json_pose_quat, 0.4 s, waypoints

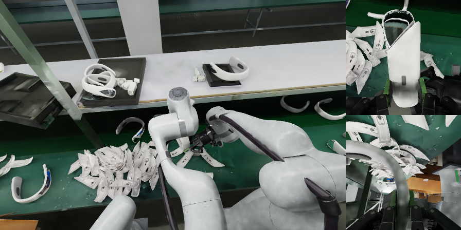R 368 -79 226, -9 78 -62, -96 -23 -14, 20. L 422 -55 358, 25 -8 -97, 12 -99 11, 46. Camera -81 21 1073, 64 -4 -76, -10 -99 -3
{"right": {"position": [0.368, -0.079, 0.226], "rotation": [0.317, -0.724, 0.535, 0.297], "gripper": 0.020}, "left": {"position": [0.422, -0.055, 0.358], "rotation": [0.046, 0.989, 0.067, 0.122], "gripper": 0.046}}

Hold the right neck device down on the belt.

{"right": {"rotation": [0.317, -0.724, 0.535, 0.298], "gripper": 0.000}, "left": {"position": [0.425, -0.062, 0.355], "rotation": [0.068, 0.987, 0.074, 0.122], "gripper": 0.007}}
